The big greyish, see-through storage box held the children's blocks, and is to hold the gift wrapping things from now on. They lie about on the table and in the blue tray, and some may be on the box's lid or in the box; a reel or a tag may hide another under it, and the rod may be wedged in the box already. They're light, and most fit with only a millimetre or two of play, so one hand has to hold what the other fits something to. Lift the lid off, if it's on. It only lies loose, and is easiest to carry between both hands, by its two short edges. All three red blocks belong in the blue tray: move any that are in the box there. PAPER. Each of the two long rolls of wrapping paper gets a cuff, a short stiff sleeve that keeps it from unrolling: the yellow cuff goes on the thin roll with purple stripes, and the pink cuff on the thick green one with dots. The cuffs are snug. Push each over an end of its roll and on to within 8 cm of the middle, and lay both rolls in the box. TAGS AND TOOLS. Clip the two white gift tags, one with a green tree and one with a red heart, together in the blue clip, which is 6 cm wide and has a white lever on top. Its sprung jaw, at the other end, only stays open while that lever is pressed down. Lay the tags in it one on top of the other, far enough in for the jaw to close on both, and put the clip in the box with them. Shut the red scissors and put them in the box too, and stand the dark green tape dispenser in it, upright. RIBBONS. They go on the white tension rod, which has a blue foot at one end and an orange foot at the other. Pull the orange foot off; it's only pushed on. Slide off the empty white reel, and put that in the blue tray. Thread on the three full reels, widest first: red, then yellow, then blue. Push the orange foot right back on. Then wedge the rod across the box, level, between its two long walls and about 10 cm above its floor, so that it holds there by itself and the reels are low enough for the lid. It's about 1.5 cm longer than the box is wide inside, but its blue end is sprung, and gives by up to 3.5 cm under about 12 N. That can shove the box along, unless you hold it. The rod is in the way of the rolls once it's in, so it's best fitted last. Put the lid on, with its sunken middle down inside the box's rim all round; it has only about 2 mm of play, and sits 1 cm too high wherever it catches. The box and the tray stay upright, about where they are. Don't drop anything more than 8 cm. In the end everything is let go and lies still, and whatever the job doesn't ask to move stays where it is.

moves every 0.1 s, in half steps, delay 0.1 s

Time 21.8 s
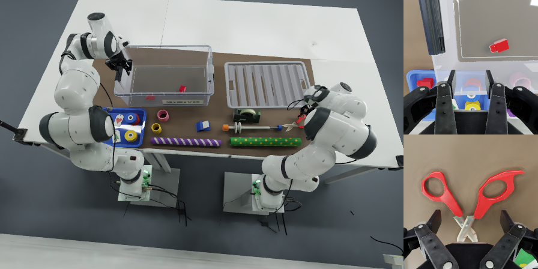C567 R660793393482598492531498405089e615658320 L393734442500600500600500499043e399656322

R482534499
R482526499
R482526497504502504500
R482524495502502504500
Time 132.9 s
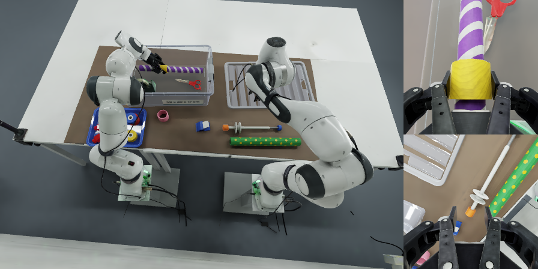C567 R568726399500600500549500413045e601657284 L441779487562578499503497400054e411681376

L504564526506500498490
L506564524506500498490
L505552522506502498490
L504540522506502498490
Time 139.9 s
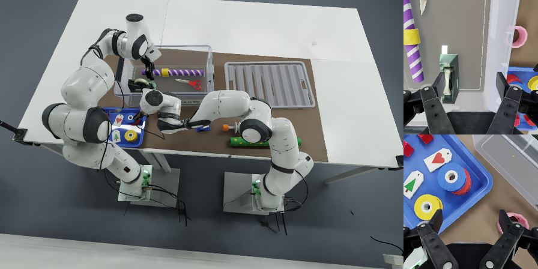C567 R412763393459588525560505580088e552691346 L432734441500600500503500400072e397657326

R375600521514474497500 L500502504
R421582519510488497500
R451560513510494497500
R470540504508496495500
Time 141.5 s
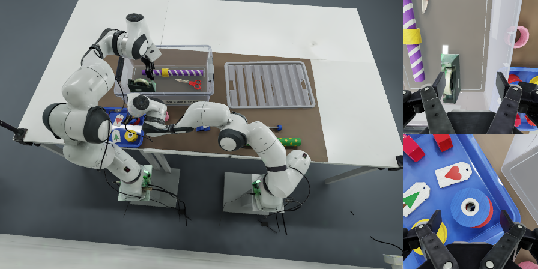C567 R395776396457587525550500586088e537714345 L432734441500600500503500400072e397657326

R504498494
R504498494
R504498496
R504498496
R504498498
R504500496
R504500496
R504502498
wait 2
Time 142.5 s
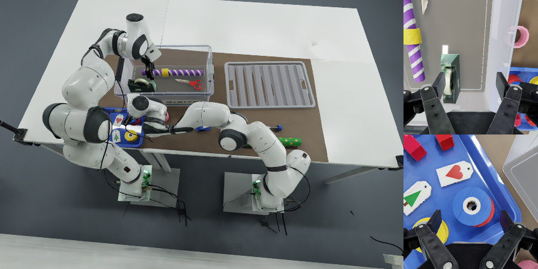C567 R396776395457587525550500587088e537713345 L432734441500600500503500400072e397657326

hold
hold
hold
hold
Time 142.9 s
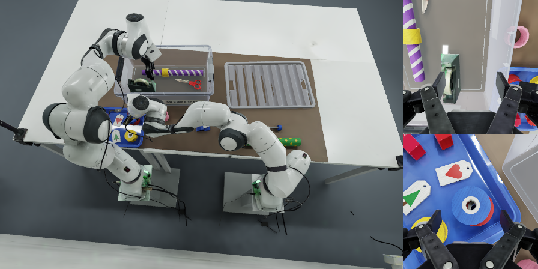C567 R396776396457587525550500587088e538713345 L432734441500600500503500400072e397657326

hold
R498498496
R498500496
R492518501
R486536507
R479548511
R471558516
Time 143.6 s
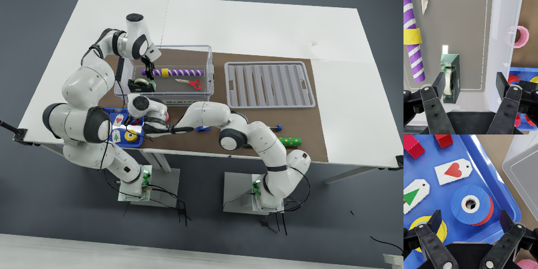C567 R397778395458587524550500587088e537714345 L432734441500600500503500400072e397657326

R469544516
R471530514
R475516510
R480506507
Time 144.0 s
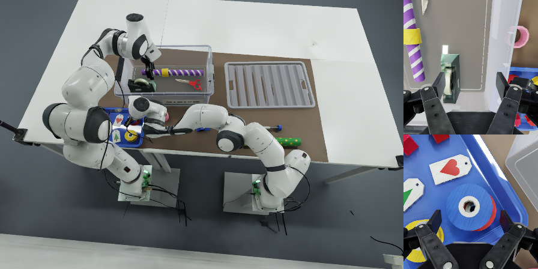C567 R395784397458587524551501586088e536719345 L432734441500600500503500400072e397657326

R484502507
R486502505
R486500507
R489492513
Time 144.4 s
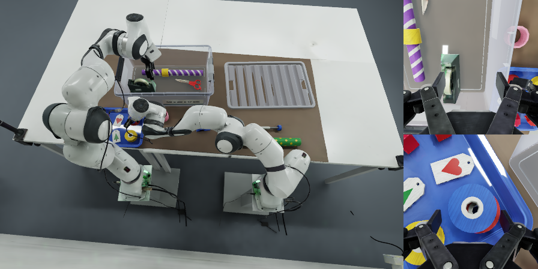C567 R394786395458588523549500587088e534721344 L432734441500600500503500400072e397657326

R491482519502504504460
R495480520502504504460
R499482516502504504460
R501490508500502502460
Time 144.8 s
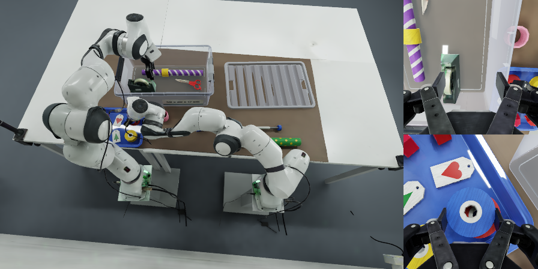C567 R393784397457587525550500586069e533724343 L432734441500600500503500400072e397657326

R502496502500500500460
R500498498500500500460
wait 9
R510474495
R517448491
R544446475
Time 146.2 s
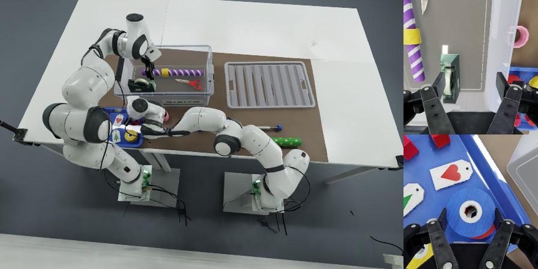C567 R392782397457586525550500587069e534721343 L432734441500600500503500400072e397657326

R562458468
R601476449
R597494457
R626508441
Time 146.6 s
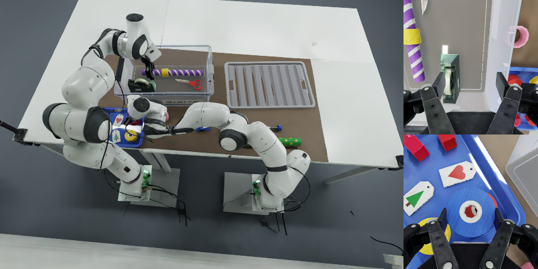C567 R398776392455586524550501587069e540708345 L432734441500600500503500400072e397657326

R646514430
R655522421
R663524421
R652530431504504496490
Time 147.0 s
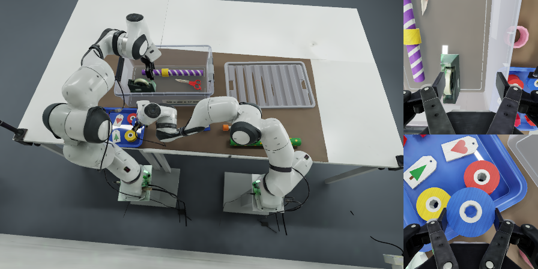C567 R412779383455586523549502587069e550692345 L432734441500600500503500400072e397657326

R636534443504504496490
R605538459
R578540473
R551542484
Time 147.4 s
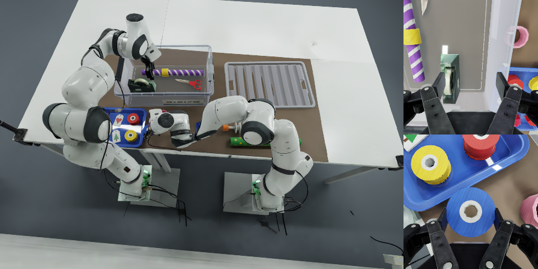C567 R427784375458587524550500586069e557682342 L432734441500600500503500400072e397657326

R532542494
R520542497
R510542495
R504532494
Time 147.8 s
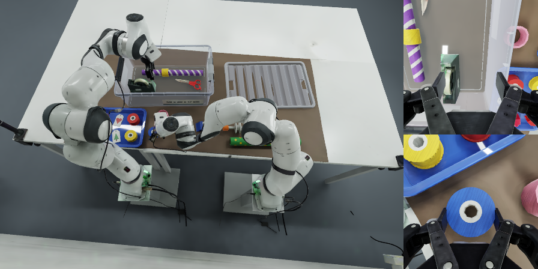C567 R431790375459588525551499586069e558681342 L432734441500600500503500400072e397657326

R499522492
R500512494
R498506496
R500504498
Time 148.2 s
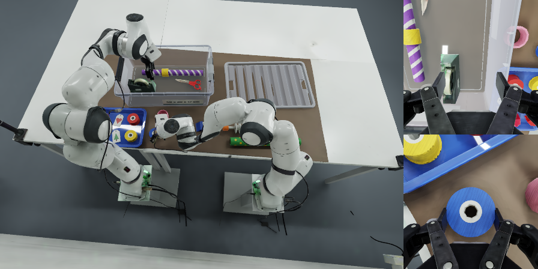C567 R431792375458587525551500586069e557682342 L432734441500600500503500400072e397657326

R502504498
R502504498
hold
R502500498500500500520
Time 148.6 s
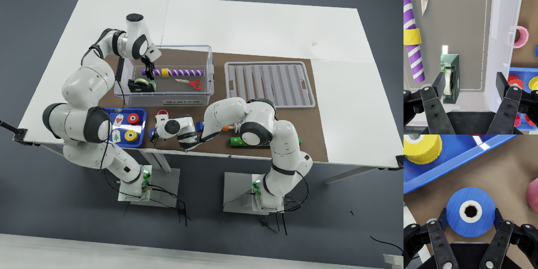C567 R431793374457587525551500586069e557682342 L432734441500600500503500400072e397657326

R500500500500500500520
R500500500500500500520
R500500500500500500513
hold
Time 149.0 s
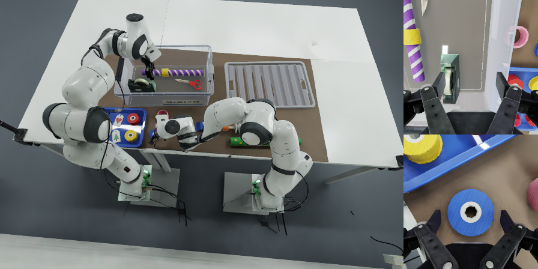C567 R431793374457587525551500586089e557682342 L432734441500600500503500400072e397657326

hold
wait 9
R522476495 L476506478498484502500
R541452491 L455514457496468502500
R594434496498500494500 L425524425494446502500
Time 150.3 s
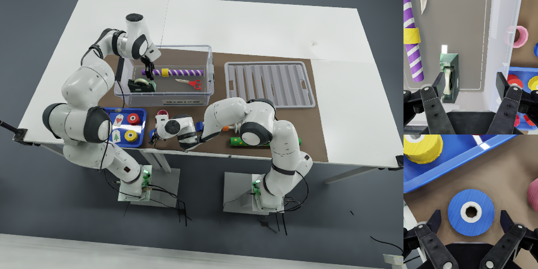C567 R431792374457587525551500586089e559680342 L430735440500600498508498400072e396657325

R640422500495500490500 L403530396494432502500
R681420508493498486500 L387532375494424504500
R705426512495498484500 L380532364496422506500
R715436511497498482500 L380532360499422508500
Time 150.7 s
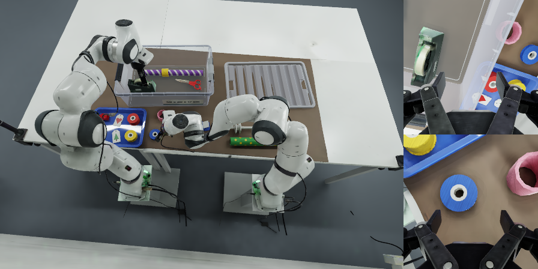C567 R448782376459589521552503586089e571671336 L416740428501600491543491410072e392657317

R705446506497498482500 L384534360499422508500
R662464501501496484500 L419526395501444508500
R644470500503496486500 L423532399501444510500
R618480498503498488500 L449524431503462510500
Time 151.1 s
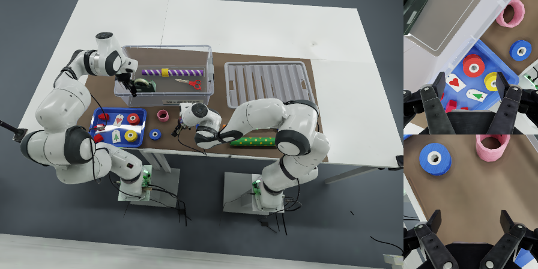C567 R471774378464592517552504586089e584660322 L402743413505599488570488429072e386659304

R637472503503498486500 L435536422499452512500
R663462507501498482500 L422550413497442514495
R685450511501496482500 L407564398495430516500
R693438509501496482500 L402580390495424516495
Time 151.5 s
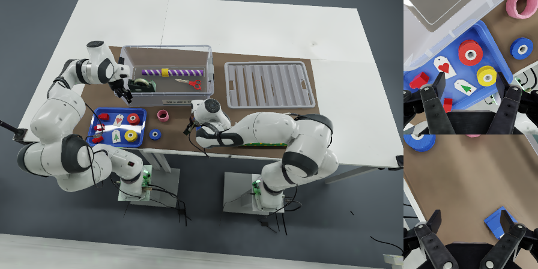C567 R491772380470594515552503585089e588657303 L392749403505599484587488452068e386661296

R691434501499496486500 L406590390495422516500
R686438493497496486500 L415604400497422518500
R682442490495496488500 L420616409497422520500
R678446488493496490500 L428626415497426520500
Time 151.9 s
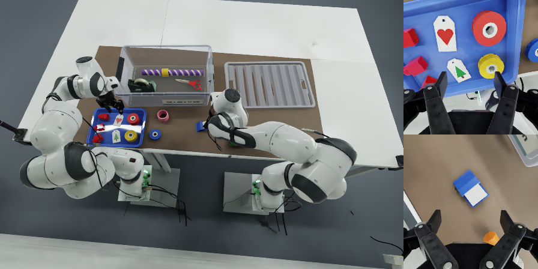C567 R519762385478597514553500585089e596658284 L378762389507598480599491490067e390662289

R674448488493494490500 L432630418497428520500
R674450492493494488500 L452618437499448516500
R678450496493492486500 L469604454499466514500
R680450498493492486500 L484572475501484512500
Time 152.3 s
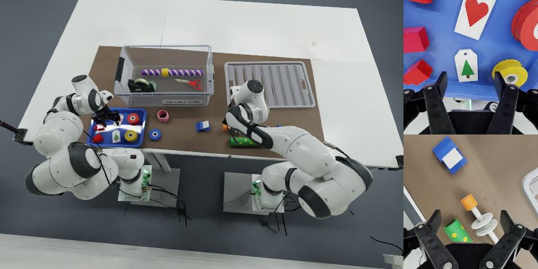C567 R545754386483598510553501585089e601661273 L370779379509597480598495521067e393662288

R680450500493492486500 L489544489499492512500
R678450500493494486500 L492524497501496512500
R674448500491494487500 L490516499501498510500
R670444500491492487500 L490514499501500510500
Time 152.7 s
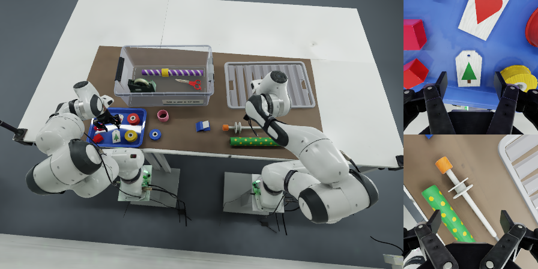C567 R573748388490599507554500584089e603663267 L370783377510597479597496524067e393662289

R669442502491492489500 L490512499501500510500
R663444505491492489500 L494512498501500508500
R657444503489492489500 L498510498
R629454503489492491500 L502506500
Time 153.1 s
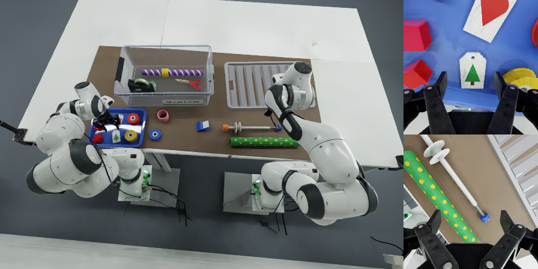C567 R599740390497600504554498584089e602663267 L368784377506598479597499524067e393662289

R602462503489492493500
R558478504492492497500
R528490502492490499500
R508496499492490499500
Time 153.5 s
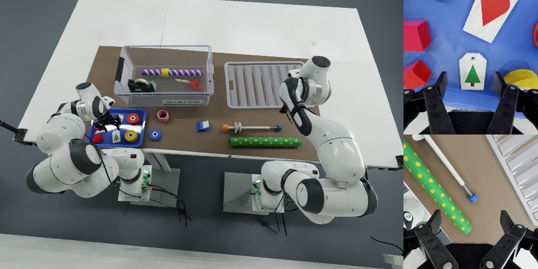C567 R611736391499600503554498584089e602663268 L369785377505598479597500524067e393662289

R502498496492490499500
R500496494492490499500
R500496494494490500500
R500496496496494500500
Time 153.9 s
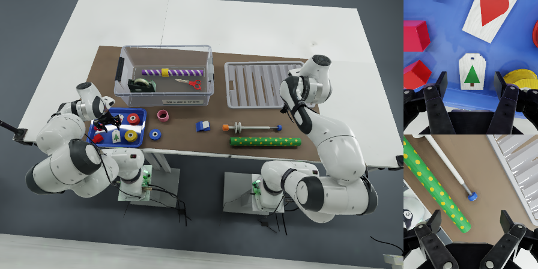C567 R612736391500600501552499585089e602662270 L369785377505598479597500524067e393662289

hold
hold
hold
R496500500
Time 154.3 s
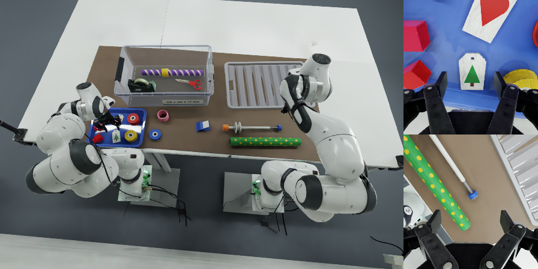C567 R612735390501600500551500586089e601662270 L369785377505598479597500524067e393662289

R496500500
R494500500
R494500500
R496500500
hold
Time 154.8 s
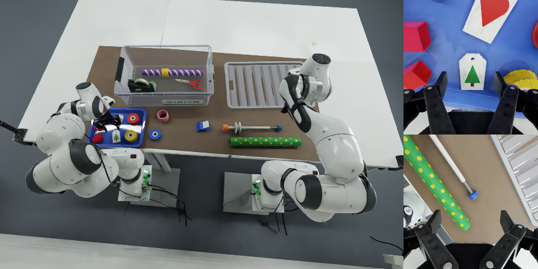C567 R612735391500600500551500586089e601662271 L369784377505598480597500524067e393662289

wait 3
L500506498
L500512498
L502514498
L502520496500498500500
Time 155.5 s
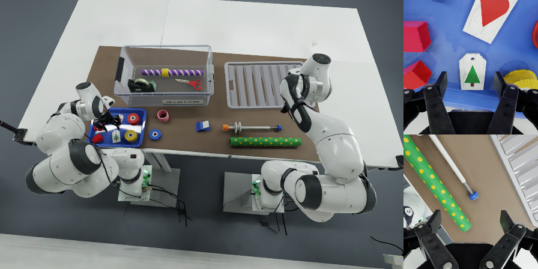C567 R612735391500600500551501586089e601662271 L369785377506598480597500524067e393662289

L502526498
L502526498
L502528496
L502528496
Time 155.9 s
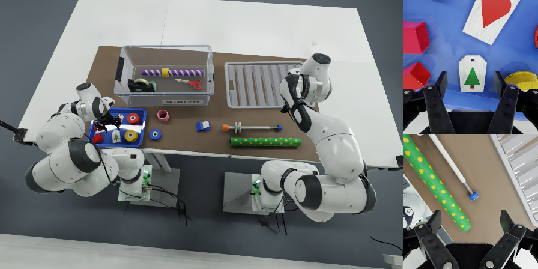C567 R612735391500600500551501586089e601662271 L369787377506598480597499525067e393661291

L502526496
L502528496
L504528494
L504526494
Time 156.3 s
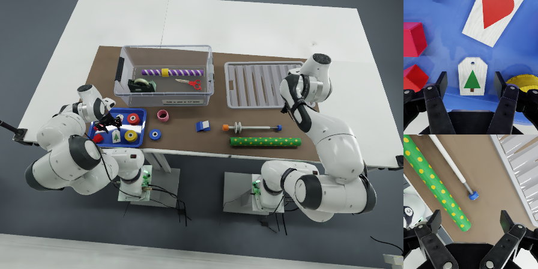C567 R612735391499600500551501586089e601662271 L369789377506598479597499525067e393661292

L504526494
L502528494
L502526494
L502524494
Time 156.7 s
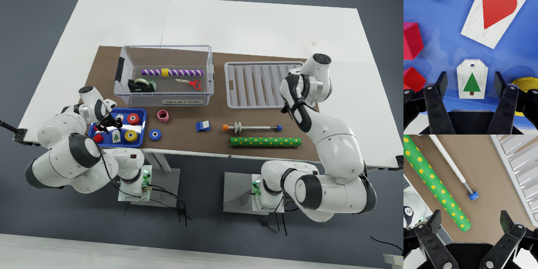C567 R612735391499600500551501586089e601662271 L369791376506598479597499525067e392660294

L502524496
L500522496
L500522496e491498509
L500522496e491498509
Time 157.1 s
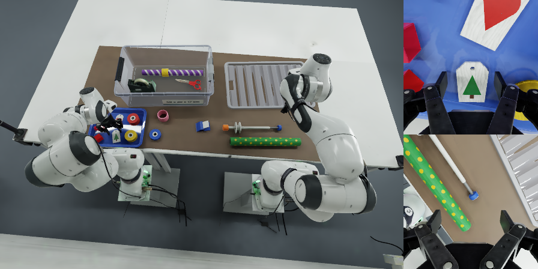C567 R612735391499600500551501586089e601662271 L369793376506598479597499525067e392660295

L502522496
L504522498
L504522496
L504518496
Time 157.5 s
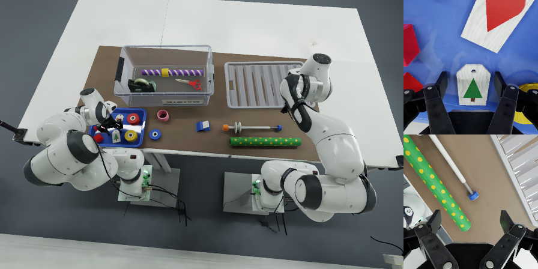C567 R612735391499600500551501586089e601662271 L369795376506598479597499525067e391660296

L500500500
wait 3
L500494500
L500488500
L500488500500500500460
L500488500500500500460
L502490498500500500460
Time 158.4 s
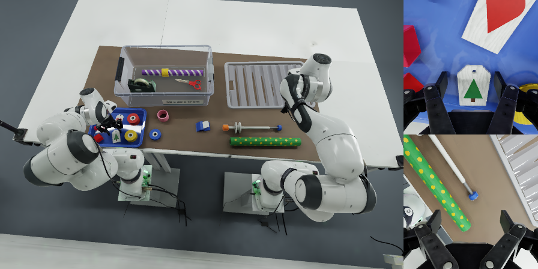C567 R612735391499600500551500586089e601662271 L369794377506598480597499525052e391660296

L502496494500500500460
L501498490498500500460
L503498492498500500460
L502498494500500500460
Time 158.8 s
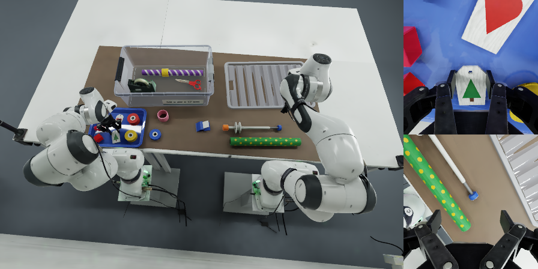C567 R612735391499600500551500586089e601662271 L369793376506598479597499525045e391660296

L502496496
L502496496
L502498496
hold
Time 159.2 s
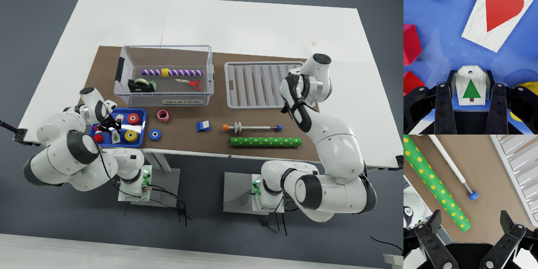C567 R612735391499600500551500586089e601662271 L369793376506598479597500525045e391660296

hold
hold
hold
hold
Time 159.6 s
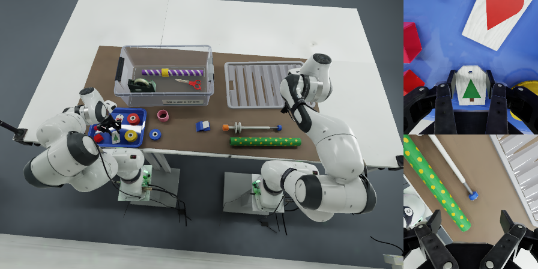C567 R612735391499600500551500586089e601662270 L369793376506598480597499525045e391660295

hold
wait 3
L499470510500504500490
L499438518502508500490
L503418566512530501490
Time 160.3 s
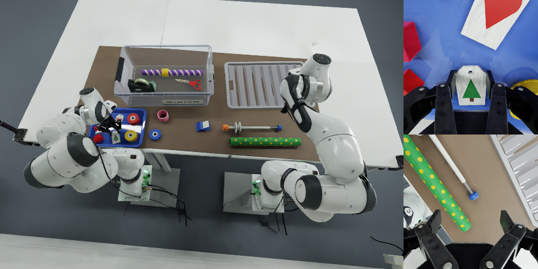C567 R612735390499600500551500586089e601662270 L369791376505598479597500524045e391661293

L506410614522550500490
L514428641526564500490
L516452649524568498490
L515494625518556499490
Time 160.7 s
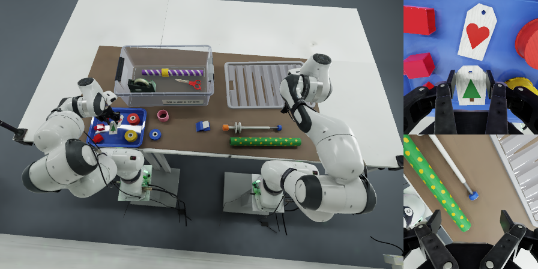C567 R612735391499600500551500586089e601662270 L370779392499600492600501498045e389662291

L507530598510542499490
L498556562502526500490
L493568539498516500490
L492568527496510498490
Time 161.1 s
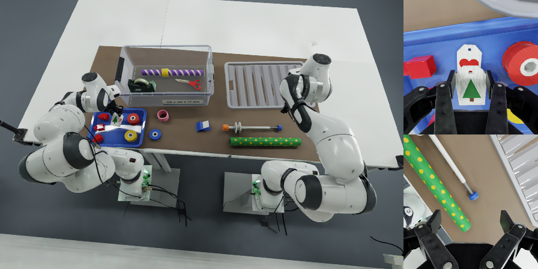C567 R612735391499600500551500586089e601662270 L371781402498600498599501483045e387660298

L493566521496506498490
L497552516496504498490
L499538516
L499526516
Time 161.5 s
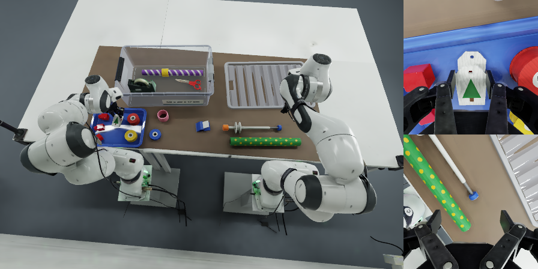C567 R612735391499600500551500586089e601662270 L371787402498600497598502482045e387658304

L501518516
L499516516
L501516516
L501514514
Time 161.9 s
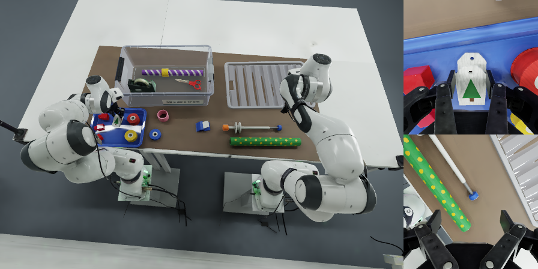C567 R612735391499600500551500586089e601662270 L371788403498600497598502481045e388658306

L501512512
L499506510
L496502506
L498498504
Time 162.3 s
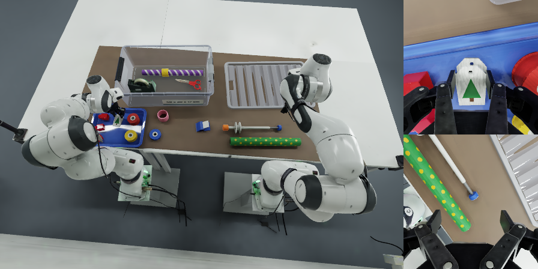C567 R612735391499600500551500586089e601662270 L371790404499600496598501480045e388658309

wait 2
L502498496
L502498496
L502498496
L502498496
L502498496
L502498496
L502498496
L502498496
L502498496
L502498496
L502498496
L502498496
L502498496502500500516
